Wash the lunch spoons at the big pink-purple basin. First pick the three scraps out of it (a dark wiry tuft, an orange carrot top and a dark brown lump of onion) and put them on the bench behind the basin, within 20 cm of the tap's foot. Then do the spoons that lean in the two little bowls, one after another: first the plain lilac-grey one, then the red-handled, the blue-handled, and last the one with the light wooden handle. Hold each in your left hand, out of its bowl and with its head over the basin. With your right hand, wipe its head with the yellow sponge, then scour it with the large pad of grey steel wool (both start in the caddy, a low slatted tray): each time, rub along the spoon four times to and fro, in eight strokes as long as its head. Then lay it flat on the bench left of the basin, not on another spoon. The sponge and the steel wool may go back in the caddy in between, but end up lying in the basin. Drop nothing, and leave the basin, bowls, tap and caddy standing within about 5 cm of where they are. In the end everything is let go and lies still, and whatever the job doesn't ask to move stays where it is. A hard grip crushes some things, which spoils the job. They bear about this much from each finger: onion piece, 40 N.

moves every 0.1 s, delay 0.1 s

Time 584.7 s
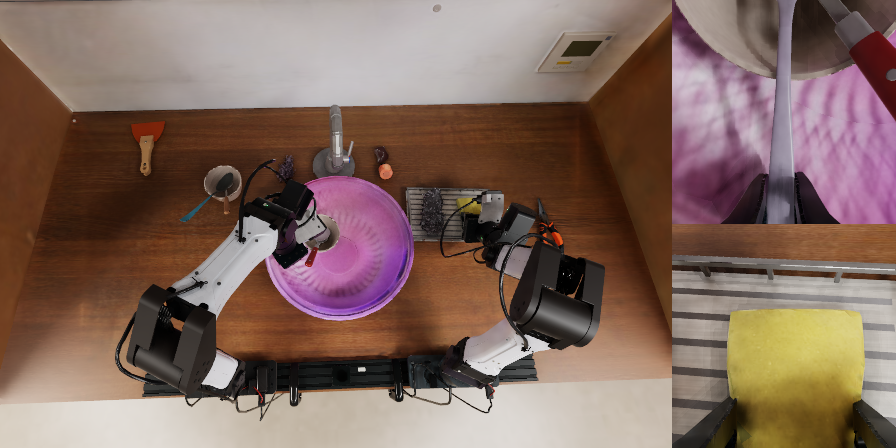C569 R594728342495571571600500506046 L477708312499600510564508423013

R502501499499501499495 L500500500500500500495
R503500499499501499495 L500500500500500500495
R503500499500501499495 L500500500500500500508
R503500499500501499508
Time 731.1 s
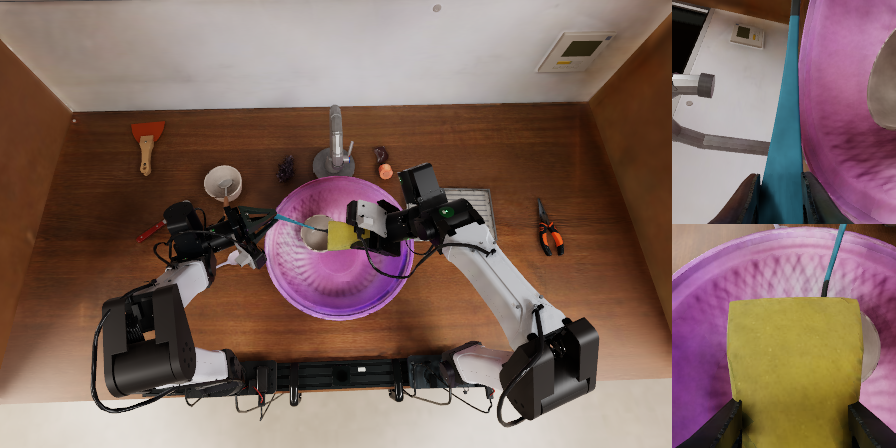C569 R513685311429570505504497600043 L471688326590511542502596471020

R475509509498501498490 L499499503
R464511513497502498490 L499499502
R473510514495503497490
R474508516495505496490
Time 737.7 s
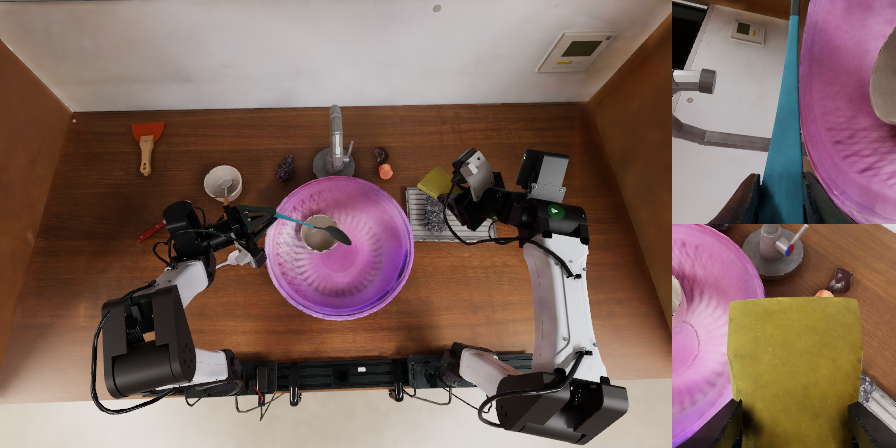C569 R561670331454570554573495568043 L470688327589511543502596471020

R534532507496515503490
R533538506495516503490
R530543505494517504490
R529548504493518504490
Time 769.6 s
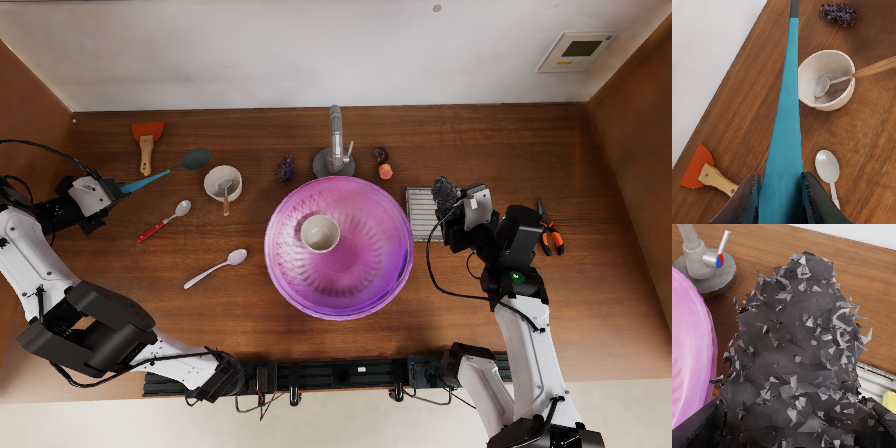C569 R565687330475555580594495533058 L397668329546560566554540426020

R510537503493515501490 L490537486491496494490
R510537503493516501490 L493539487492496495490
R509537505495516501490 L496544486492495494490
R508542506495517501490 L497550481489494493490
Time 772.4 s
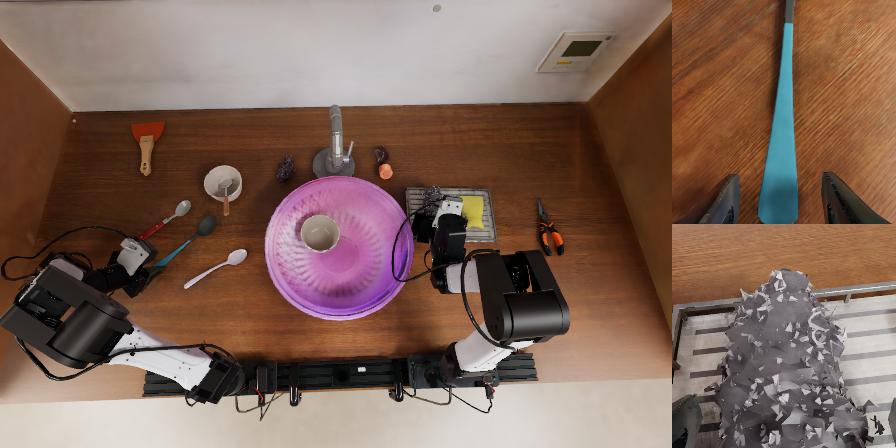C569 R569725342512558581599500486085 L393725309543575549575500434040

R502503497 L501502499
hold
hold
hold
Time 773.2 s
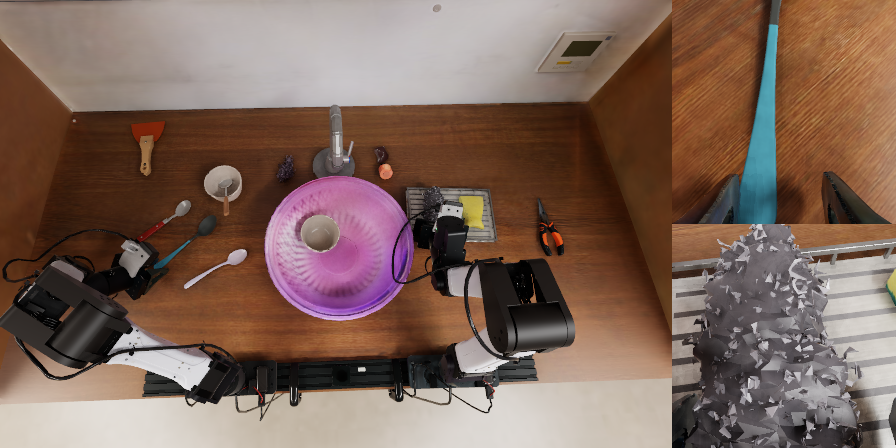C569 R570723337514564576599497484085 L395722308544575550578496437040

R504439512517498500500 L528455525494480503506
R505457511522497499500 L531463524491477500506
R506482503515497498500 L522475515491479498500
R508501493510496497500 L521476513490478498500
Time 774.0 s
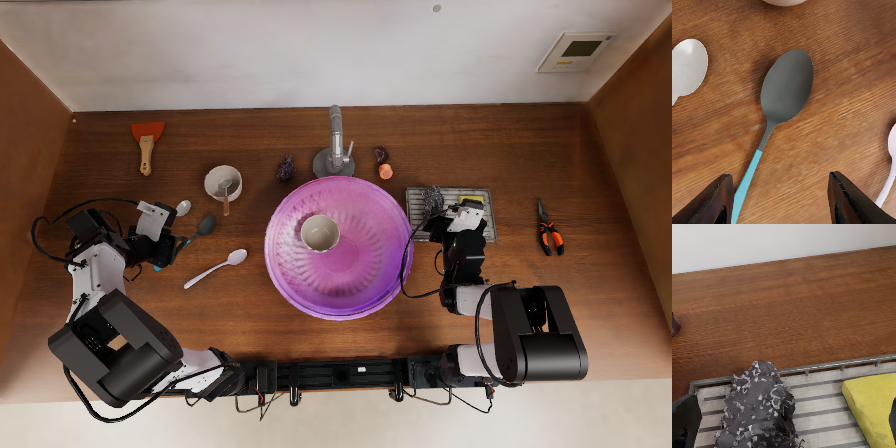C569 R575705340514529595599502484085 L412704322526581552594490468045

R509505494506493495500 L517475513493480502500
R515510489497491493488 L514474513494480503500
R523504486493489491488 L511472514495479504500
R529498483493488489494 L514466518495480505500
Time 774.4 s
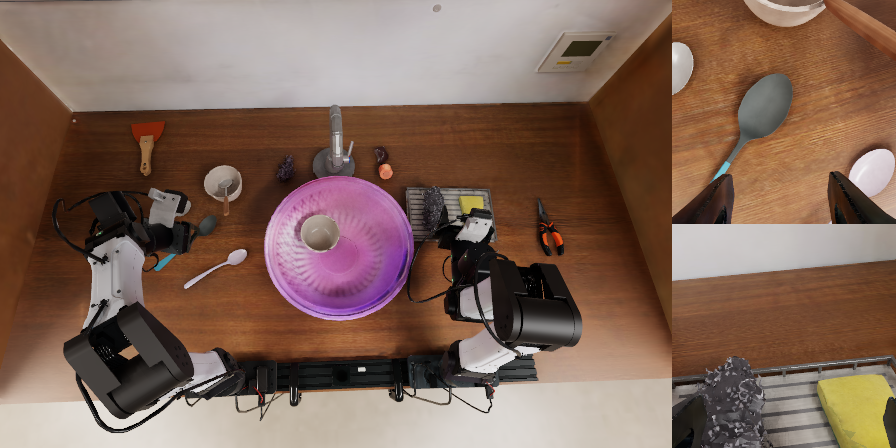C569 R584710336515530594599499485074 L421701325520586547598486485045

R519489488493485491500 L515459522496477505500
R509489492490484494500 L516456524496475505500
R502482500495486495500 L511462519498478506500
R503472509498488495500 L510464519498477506500
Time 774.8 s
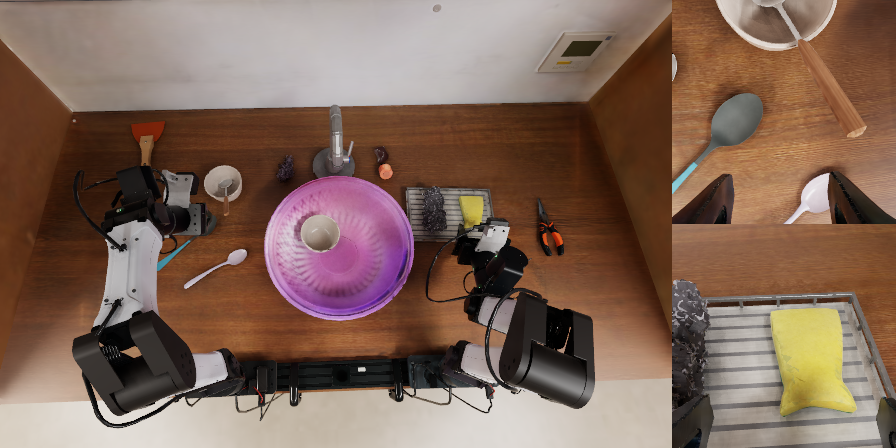C569 R591713329509547588600495493074 L429692332511589543599486502045

R504477508495490497500 L510468516497478505500
R506478507495492498500 L511469519497479505500
R505475510501493497500 L504476514499484505500
R505477509501494497500 L502479512500486505500
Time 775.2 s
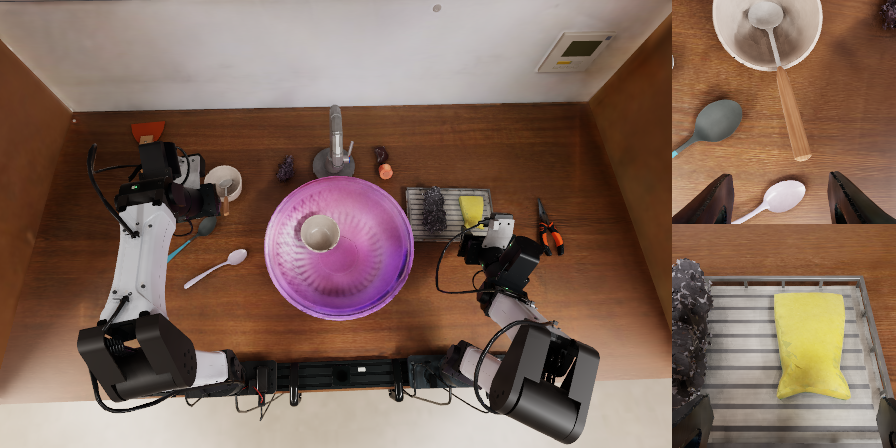C569 R592713328503557582600497498074 L434686336504592539597487520045

R505480506499494498500 L503480510500488505500
R506479507499495498500 L505478511500489505500
R506477509501495498500 L504479511500491505500
R505478508502495498500 L502480510501492505500
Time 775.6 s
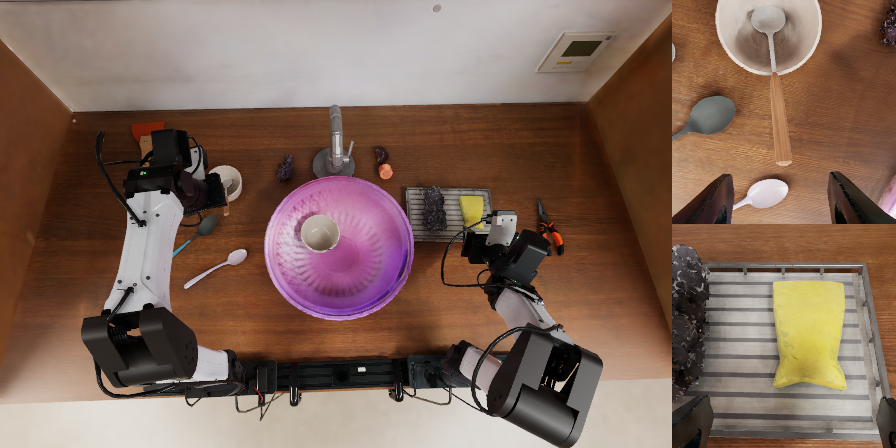C569 R592713327501565576600498500074 L437683338500594535595489529045

R505479507502495498500 L502482509502493505500
R504479508503495498500 L502483507502494505500
R506479507499495499500 L500485506502496505500
R508481505494495500500 L498486505502497505500
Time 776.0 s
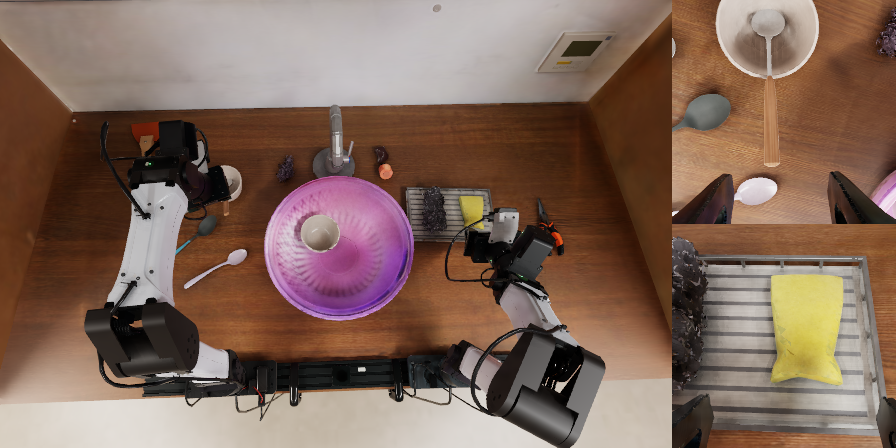C569 R593713325499569572600500501074 L438682340498594534593489535045

R509480507497495499500 L498487504502498505500
R507480510502496498500 L498487504502499505500
R504486507503496498500 L498487504503500505500
R502489506503496499500 L498487504503500505500
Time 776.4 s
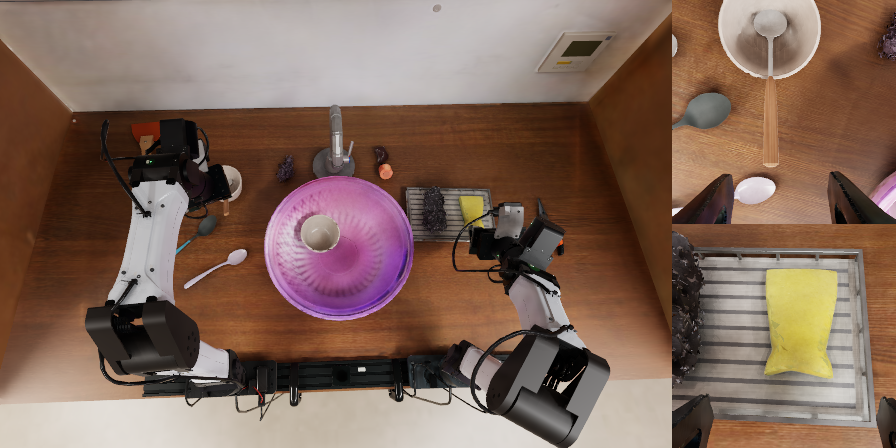C569 R594711326498573568600500503074 L438681340497594534593490536045

R502488506503497499500 L498489503502500504500
R502488506503497500500 L498492501502500503500
R502489505503497500500 L499495500
R500493504502498500500 L500498499
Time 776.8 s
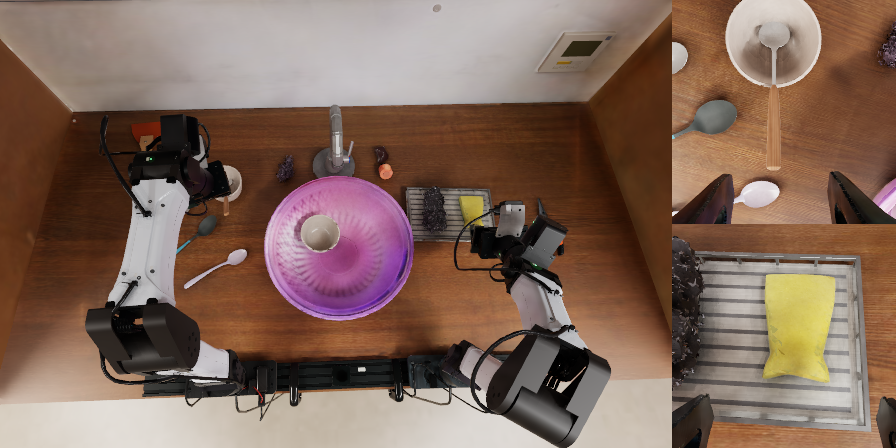C569 R595709327498572569600499504074 L437679341494593535593493536045

R499497502 L501498499
L501498499
L501498499
L501498499
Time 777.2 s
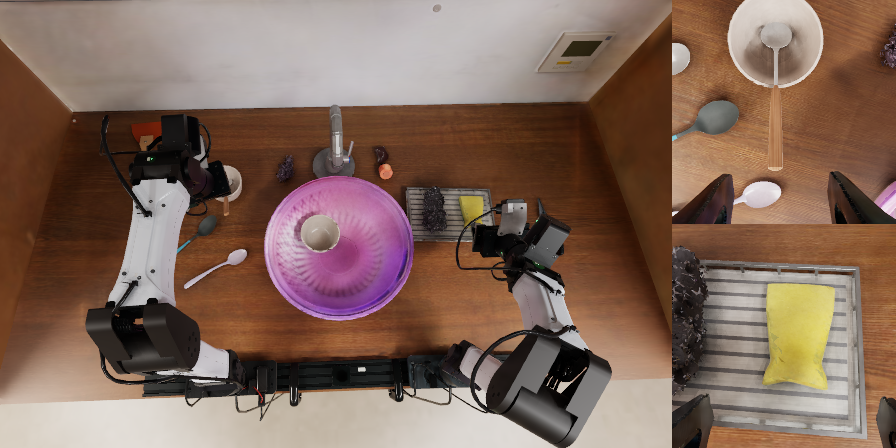C569 R595708327497571570600499506074 L437679341494593535593493536045

hold
hold
hold
hold
hold
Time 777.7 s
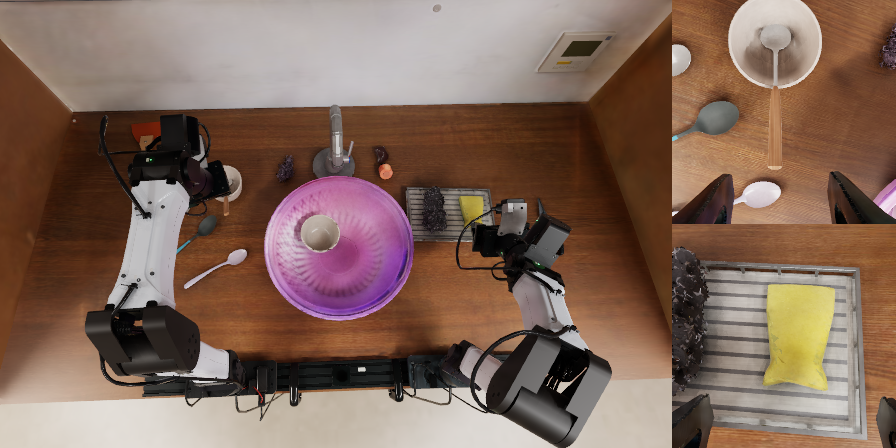C569 R595708327497571570600499506074 L437678340494593536593493536045

L500502500
hold
R500508513500502500500 L500516500497500499500
R501516525500503500500 L500530500495500499500
R502517524500504500500 L500531499494501499500
R503520523499507501500 L499540499491501498500
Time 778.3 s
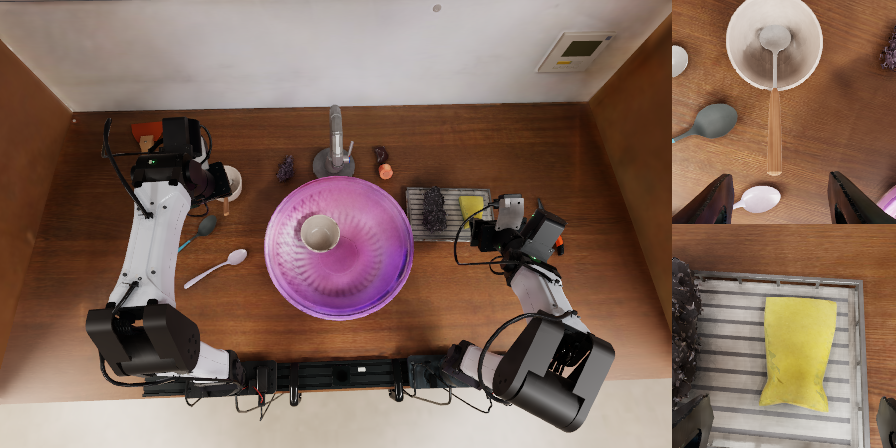C569 R595712333496571570600499506074 L437682340494593536593493536045

R504519525499508500500 L499546501490501498500
R504521526499508500500 L499552499489501498500
R505524516498507500500 L498548498490501498500
R505523509499506500500 L498540498493501498500
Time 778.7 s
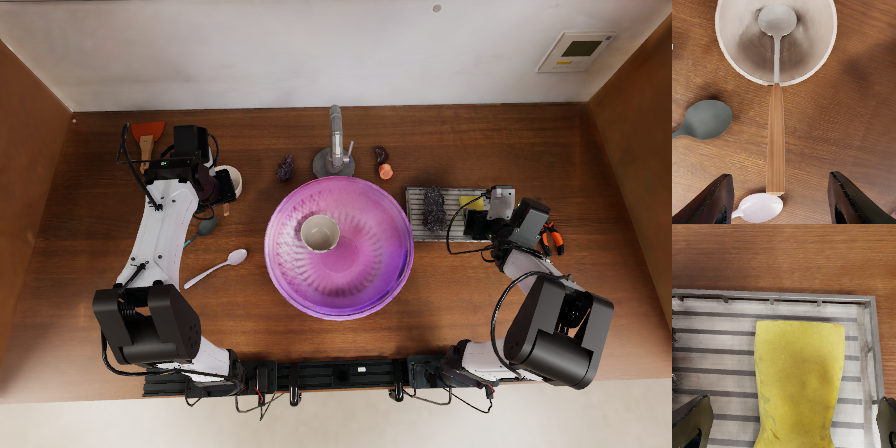C569 R596719342499571571600499502074 L438694341494595530593494536045

R504522504499505500500 L498534498494501499500
R502515501499504500500 L499527497494502499500
R501515498498503500495 L498525497495502499495
R501514498499503500495 L498524498496501499495
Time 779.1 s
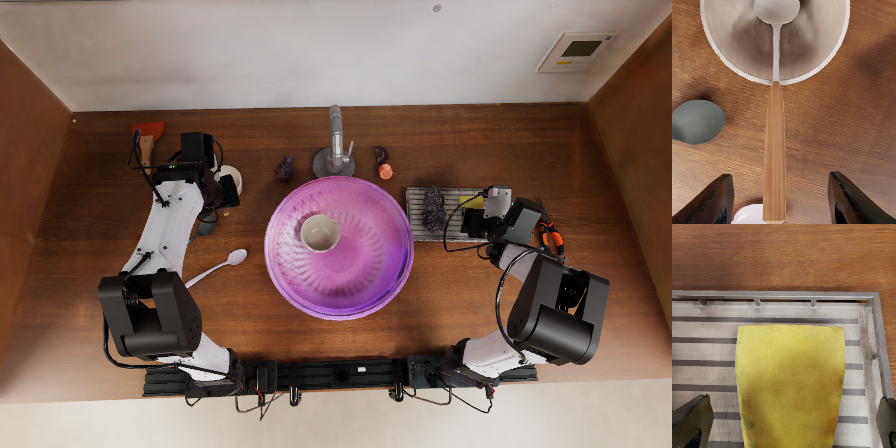C569 R596722343500570571600499500072 L438698342495596529593494536043

R500517497498502500495 L498525497495501499495
R499518495498502500495 L499524497495501499495
R499517494498502500495 L498524497495501499495
R498518493497502500495 L498524496495501499495
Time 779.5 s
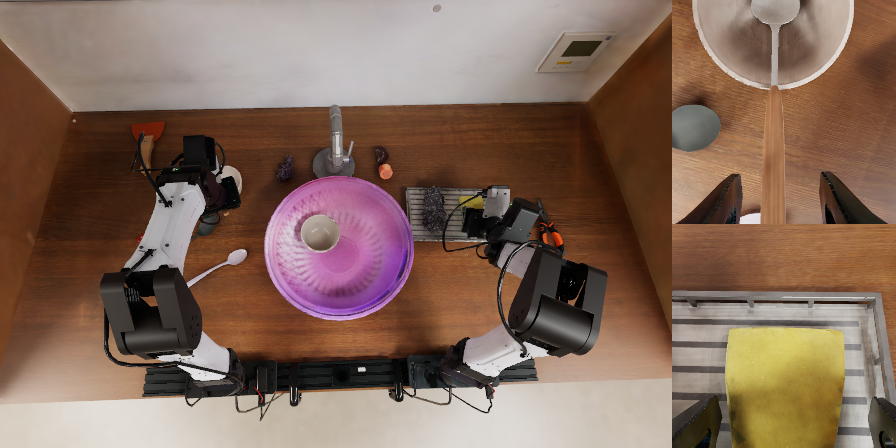C569 R597724345501569572600498500065 L438701342495595529593494536036

R498519491497502501500 L498523496495501499495
R498516490497502501500 L498520496495501499500
R497514489496502501500 L498518497495501499500
R497513489496502501495 L499516497495501499495
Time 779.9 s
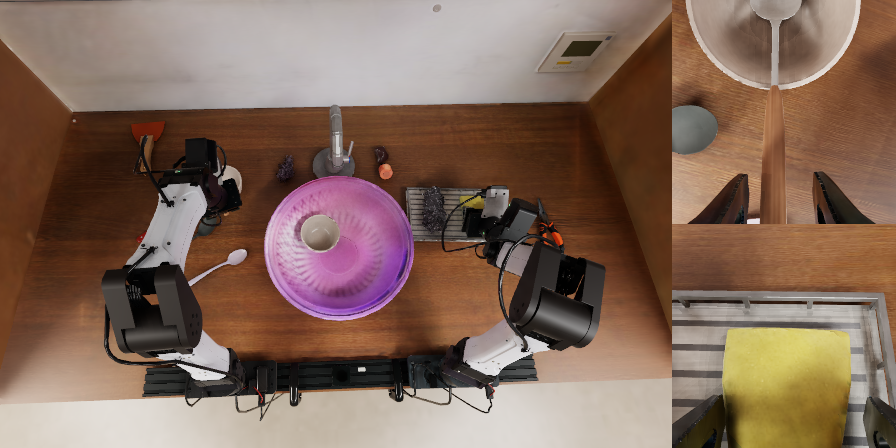C569 R597726345501569572600498500063 L438703342495596529593494536031

R497512489497502501495 L499516497496501499495
R497513489496502501495 L498515497496501499495
R498510492497502501495 L498515497496501499495
R499505496498502500495 L499512497496501499495
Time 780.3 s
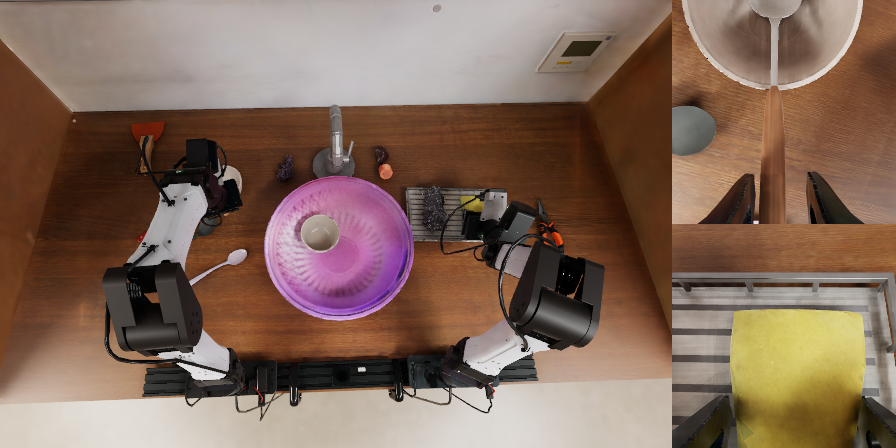C569 R596728343501571571600499500055 L438705342495596527593494535023

R500503497499501500495 L498507498498501500495
R500502498500501500495 L498503499499501500495
R500502498500500500495 L498501499500500500495
R500501499499500500495 L498500500500500500495
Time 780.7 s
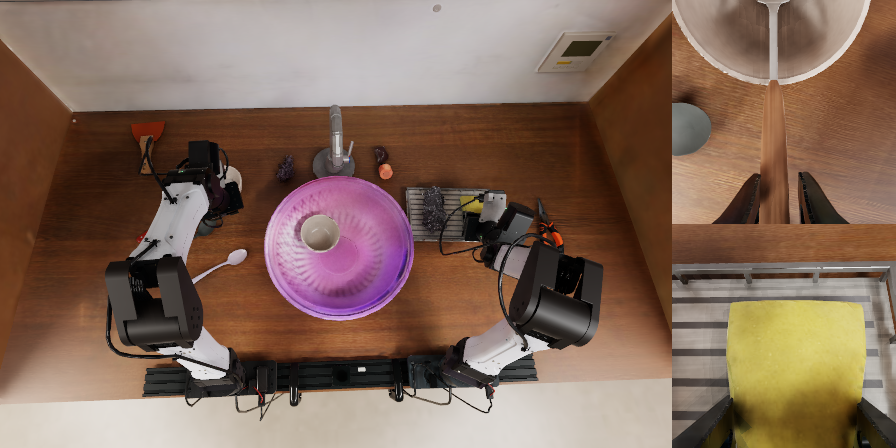C569 R596728343501571571600500499049 L438707341496597525594495534016

R500501499499500500495 L499500500500500500495
R500501499499500500495 L499500500500500500495
R501501499499500500495 L500500500500500500495
R501501499499500499495 L500500500500500500495
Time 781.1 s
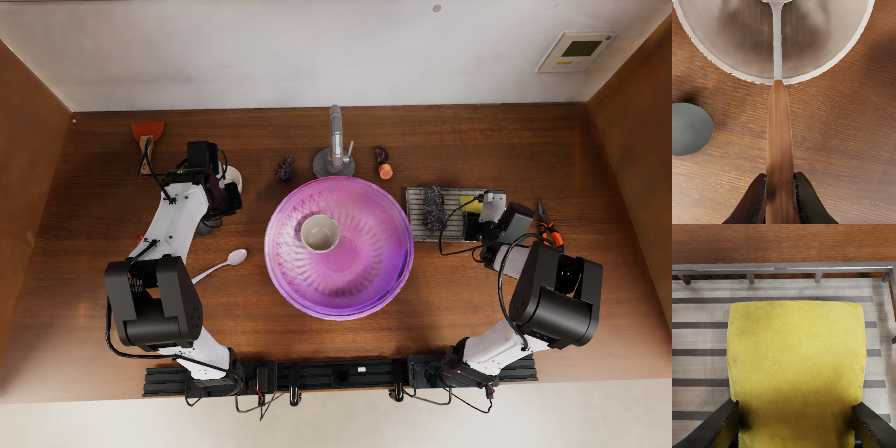C569 R596728343501571571600500499044 L438707341496597525594495534012

R501501499500500499495 L500500500500500500495
R501501499500500499508 L500500500500500500508
hold
hold
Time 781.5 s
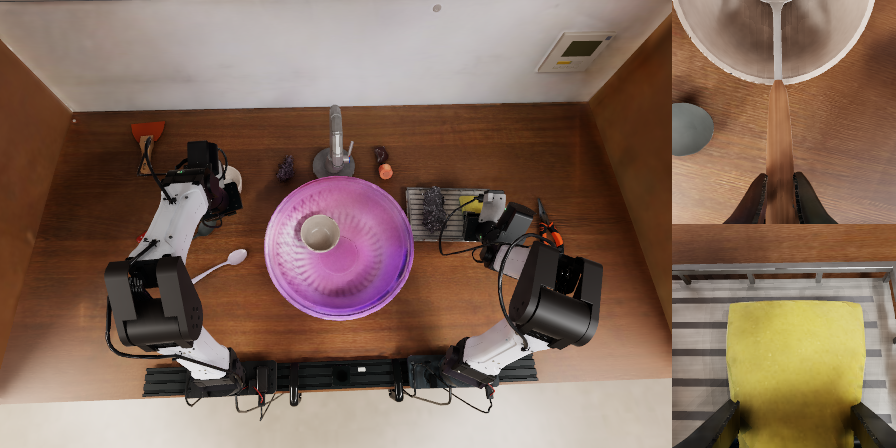C569 R596728343501571571600500499044 L438707341496597525594495534012

hold
hold
R501501499499500500490 L500485500500500500490
L500471500
L500456502
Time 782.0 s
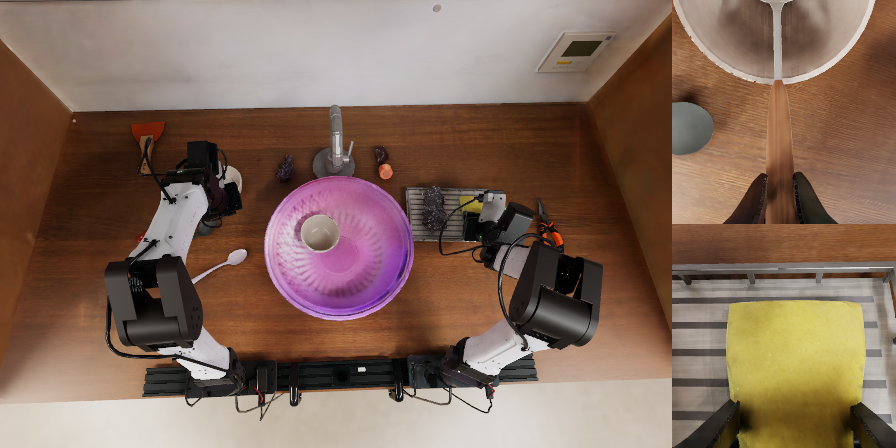C569 R596728343501571571600500499044 L438705339497598521594496534012

L499445508505500501490
L499454510507500501490
L503458508509502502490
L507461503510505502490
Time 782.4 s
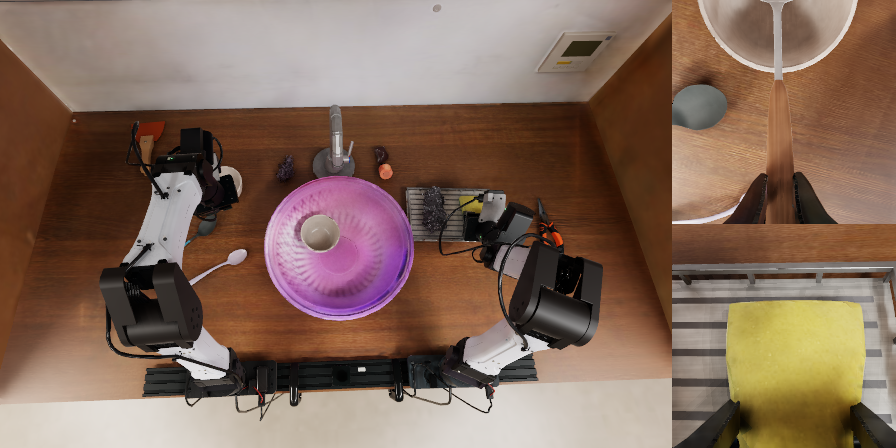C569 R596728343501571571600500499044 L438698340496598521594496534012

L509463502515510504490
L509466502519515506490
L512475498519519508490
L514484494516522509490
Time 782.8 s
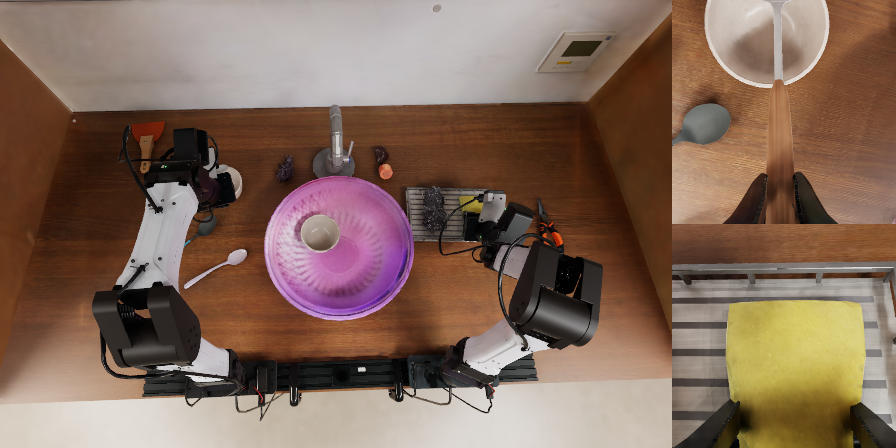C569 R596728343501571571600500499044 L439690340496593537597495524012

L514488494515522509490
L514488494516523509490
L516488494516523509490
L518488493516523509490
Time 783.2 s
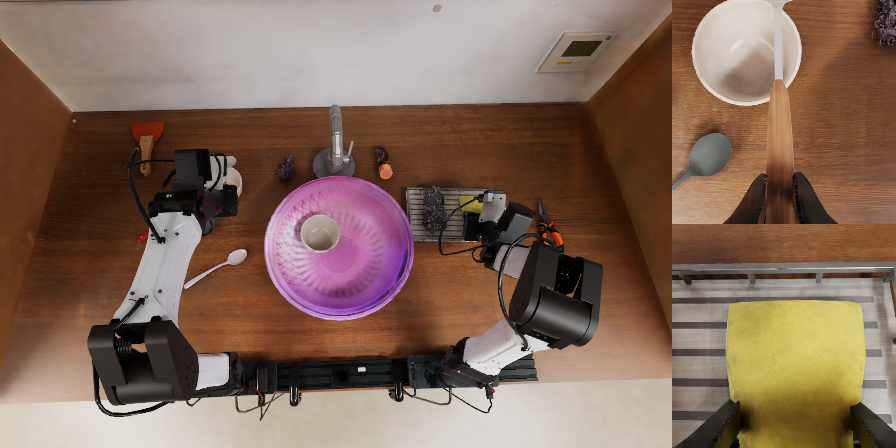C569 R596728343501571571600500499044 L441690339497584554600502502012

L519489493516523509490
L519490493516523509490
L519490493516523509490
L520490493516524509490
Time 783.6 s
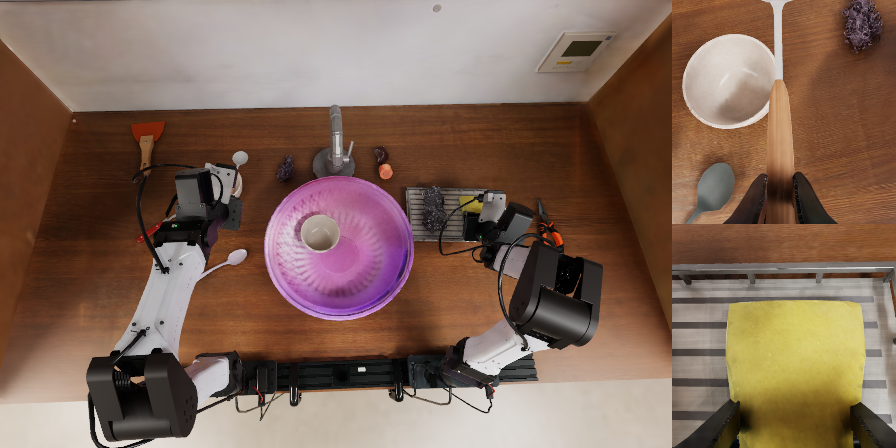C569 R596728343501571571600500499044 L444690337502575566598511485012

L520490493516524509490
L520491493516524508490
R498484500501499499490 L518491494516523508490
R496470499 L518491494515522508490
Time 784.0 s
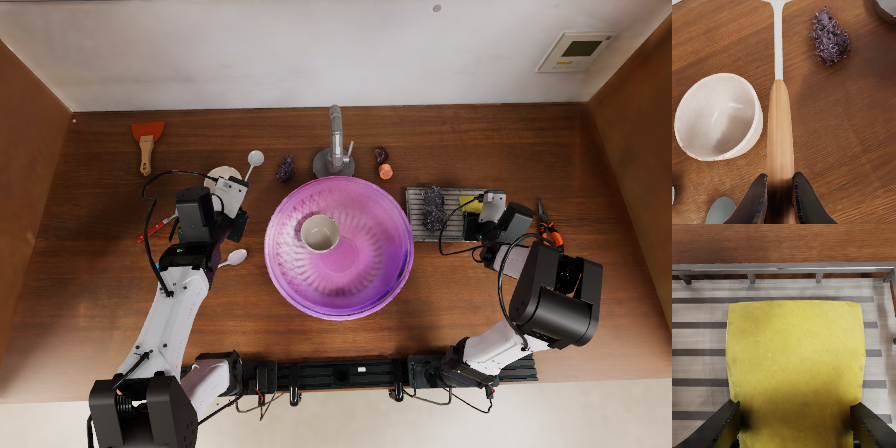C569 R595728341500573568600500499044 L450690335513562577590525464012

R496465501503498499490 L514491495512517506490
R492454507508496498490 L512490495511515505490
R486446511512493498490 L511490496512514505490
R481437512514491498490 L511490495512515505490
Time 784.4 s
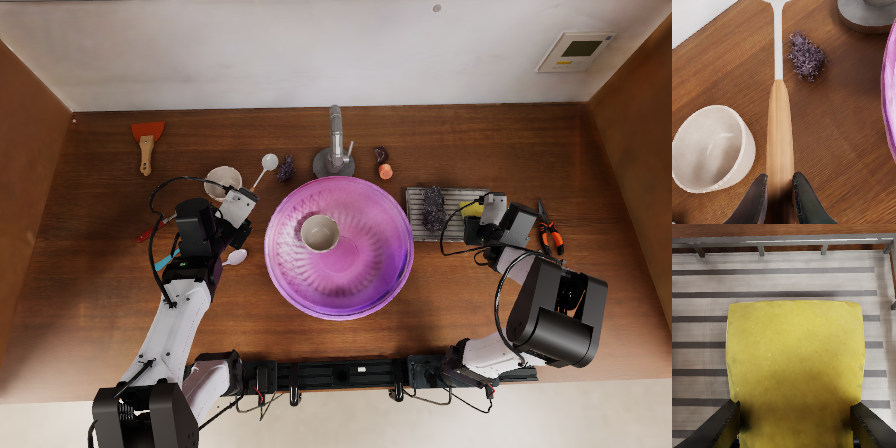C569 R594723337500576565600499500044 L452690334520556580584533456012

R485446513513492499490 L509491495509512503490
R483446512513491500490 L510490496510512503490
R479443512513490501490 L510489496512512504490
R475433513516488501490 L511490495512514504490
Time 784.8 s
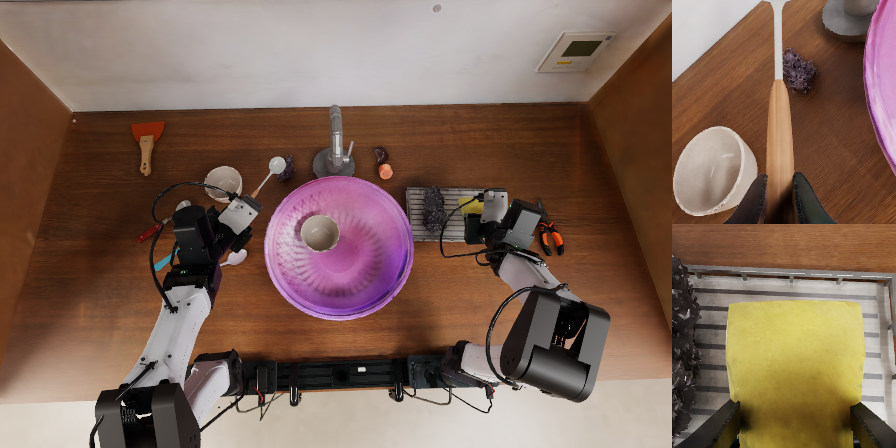C569 R590714335498575566600498505044 L454690333527550582577540450012

R480438517516490500490 L510491495509511503490
R480439515516489501490 L510490496509512503490
R477440511514489501490 L511490496511513504490
R473432510515488501490 L511491495512514504490
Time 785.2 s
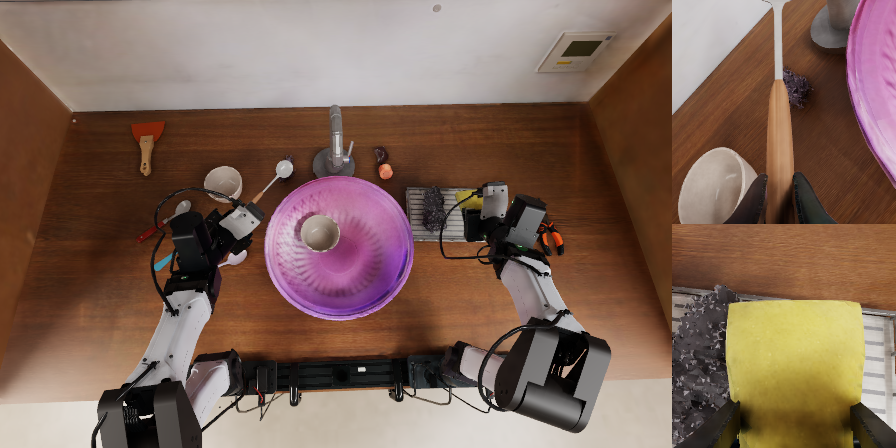C569 R585704335494572569599497512044 L455689332534543583570547447012

R478438512515489501490 L510493495509511503490
R476439511516489501490 L511495494508512503490
R472441507514488502490 L511495495509513504490
R466436505515487502490 L511496495510514504490
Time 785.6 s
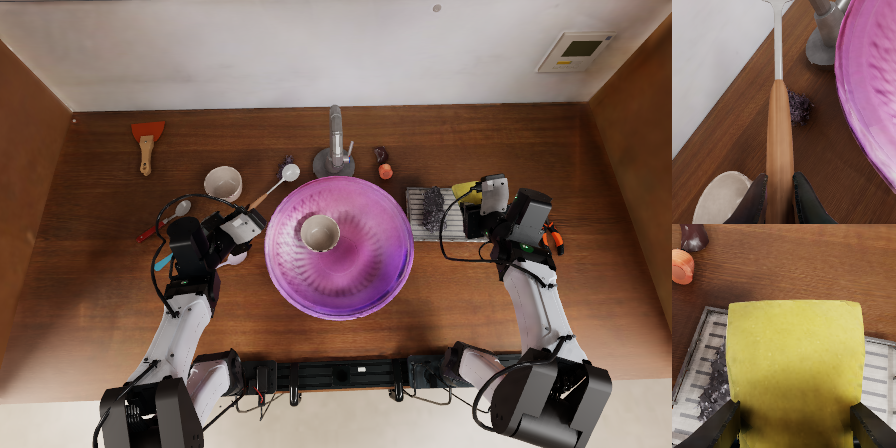C569 R579694335489569572598495520044 L457688331541537583562555445012

R473440507515489502490 L510498495508511503490
R469445504514489502490 L511498494508512503490
R463449501513488502490 L511497494509513504490
R457446499513487503490 L511497494509514504490
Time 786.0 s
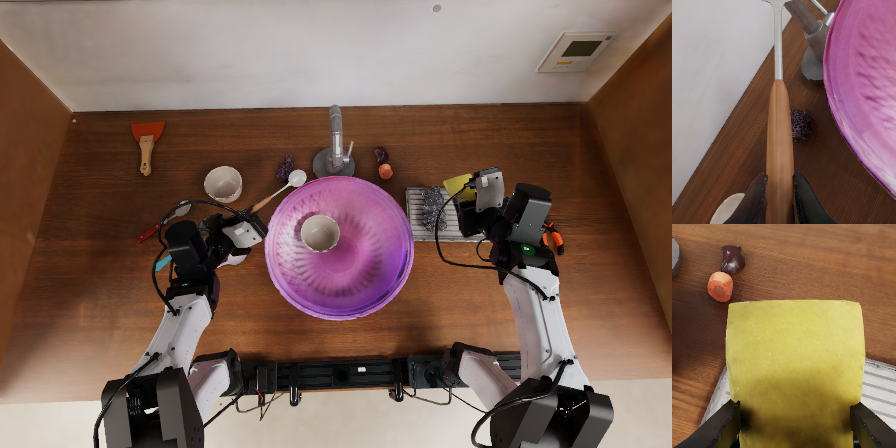C569 R571685334482565574596494529044 L459688330549531582554563444012

R468449502513490503490 L510498494507512503490
R467454500511491504490 L510497494508512503490
R461460497509491505490 L511497494509513503490
R454460495508490505490 L511498493510514504490
